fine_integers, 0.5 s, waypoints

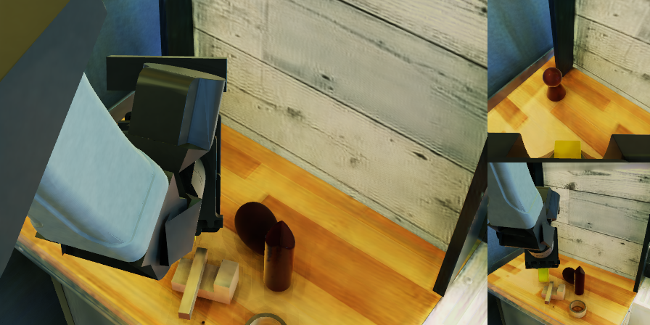R 339 164 54, 61 49 -62, 62 -79 -2, 26. Camera 28 -160 627, 51 41 -76, 62 -78 0
33924,16398,5423,-24479,-8357,-11710,2636

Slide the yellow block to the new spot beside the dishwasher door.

30967,16926,6559,-24686,-7010,-13066,2037
